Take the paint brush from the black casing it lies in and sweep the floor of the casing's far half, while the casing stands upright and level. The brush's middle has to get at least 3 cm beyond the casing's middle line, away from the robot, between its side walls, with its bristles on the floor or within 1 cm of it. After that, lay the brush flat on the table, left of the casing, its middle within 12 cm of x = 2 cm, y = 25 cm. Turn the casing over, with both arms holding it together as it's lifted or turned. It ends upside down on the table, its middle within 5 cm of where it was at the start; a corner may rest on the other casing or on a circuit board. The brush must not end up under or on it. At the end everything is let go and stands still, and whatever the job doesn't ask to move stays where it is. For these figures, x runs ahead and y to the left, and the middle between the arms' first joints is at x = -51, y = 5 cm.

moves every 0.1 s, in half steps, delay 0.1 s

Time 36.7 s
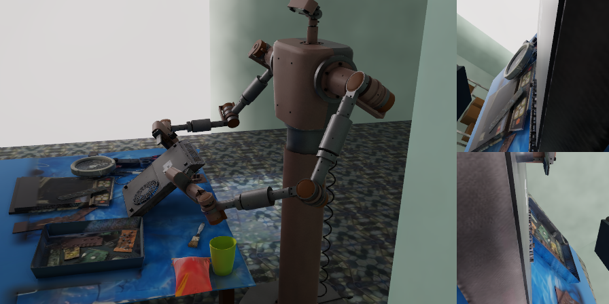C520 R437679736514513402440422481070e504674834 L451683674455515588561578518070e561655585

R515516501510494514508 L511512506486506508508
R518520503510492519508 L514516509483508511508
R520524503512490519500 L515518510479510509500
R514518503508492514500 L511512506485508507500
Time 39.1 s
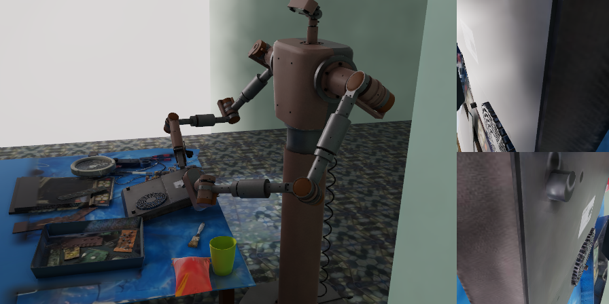C520 R453705738520558421497420440078e505672842 L465707680472559576537579451077e559655588

R506520500507494511500 L503518503488504504500e502514518
R506526500510494514500 L505522504485506505500e502518522
R508528501512494515500e494490517 L502522505485506507500
R508528501512494515500e491488518 L506522507483506506500
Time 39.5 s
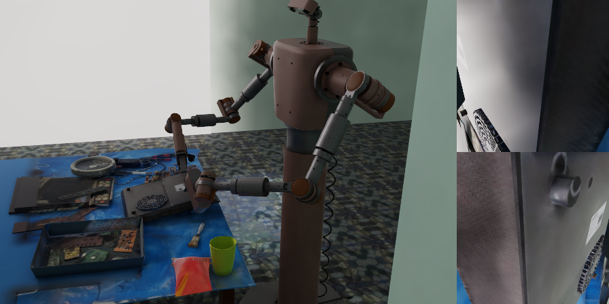C520 R455710738518565426506424435078e505671843 L466711681473566570533575442077e558656590

R506520502507494509500 L505512504490504503500
R501514503506496507500 L501510503492504504500e505518521
R502518501507496509500 L501514503490504505500e507522526
R499514508504496508500 L504508495494502504500
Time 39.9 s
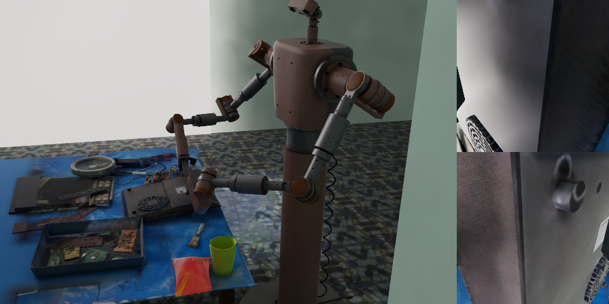C520 R456714738516570431513429431078e504670846 L467715681473571565529570435077e558657591

R496504516e494486523 L505500487
R493502519e490484526 L504500482
R492502521 L503498482
R492494521 L503492480e511508498
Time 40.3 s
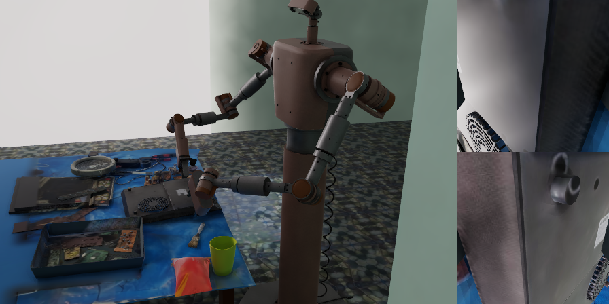C520 R454715742515571431513429431078e503668849 L468714678473571565529570435078e560658591

R492486521 L506484479e512508496
R493482519 L504478482
R494476517e489480524 L503476486
R494474515e487478525 L504476484
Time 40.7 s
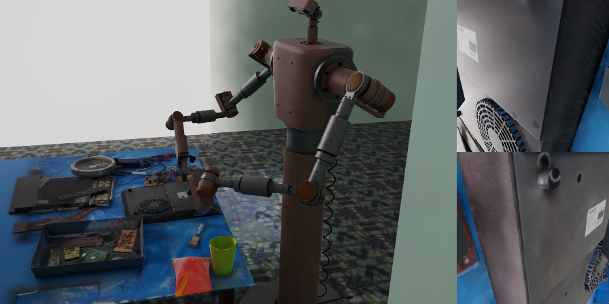C520 R453711745515570431513429431078e502666852 L469711676473571565529571435078e562658589

R495482513 L500480487
R496482511 L500478489
R497476509 L502474490
R495472509 L502472490
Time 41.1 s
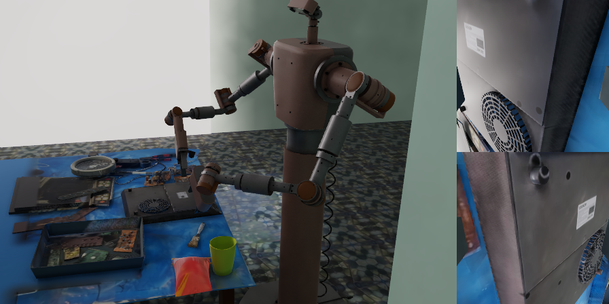C520 R453706748515571431513429431078e501663855 L469705673473571565529571435078e562656586

R495476507 L501478492
R496488505 L500488496
Re495492507 L498496499
hold
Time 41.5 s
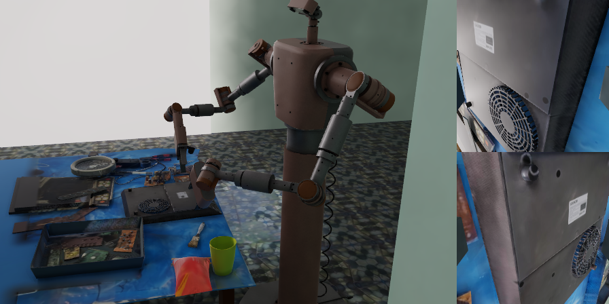C520 R452703749515570431513429431078e500662856 L470703673473571565529571435078e562656585

hold
hold
hold
hold
hold
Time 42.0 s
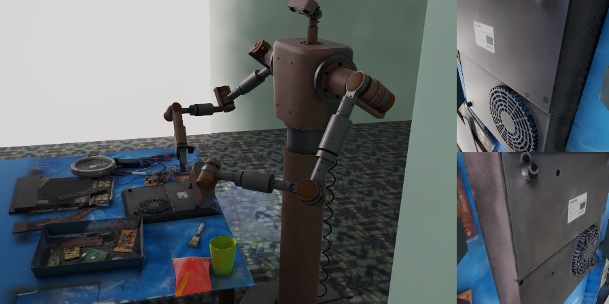C520 R452703749515571431514429431078e499662857 L470703673473571565529571435078e562655585

hold
hold
hold
hold
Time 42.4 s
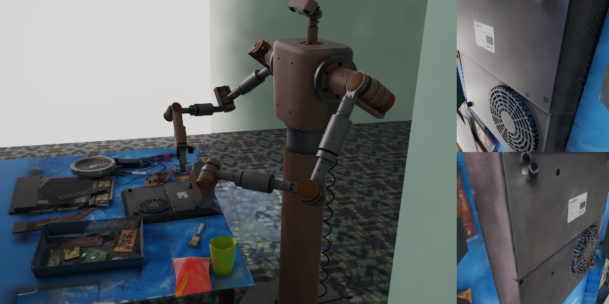C520 R452703749515571431514429431078e499662857 L470703673472571565528571435078e562655585

hold
hold
hold
hold
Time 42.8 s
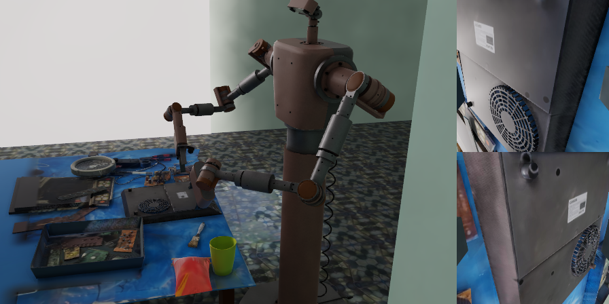C520 R452703749515571431514429431078e499662857 L470703673472571565528571435078e562655585

done
